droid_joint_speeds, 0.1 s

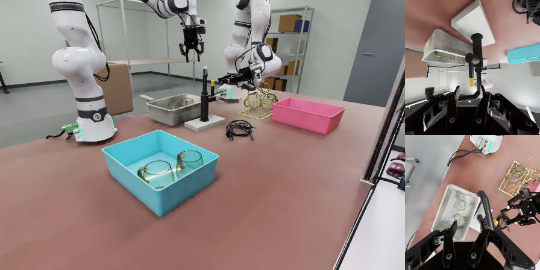R joints 40 -4 42 -116 1 118 -37, 74 28 337, 7 7 -100, 87 49 9, 64. L joints 14 11 -46 -143 -78 107 -30, 235 95 238, -53 -82 -23, 84 -55 2, 54. Camera 990 -823 429, -64 65 -40, 71 70 1

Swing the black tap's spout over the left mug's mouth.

[0.03, 0.19, -0.01, 0.18, -0.18, -0.01, -0.18, 0.27, 0.00, 0.00, 0.00, 0.00, 0.00, 0.00, 0.00, 0.38]
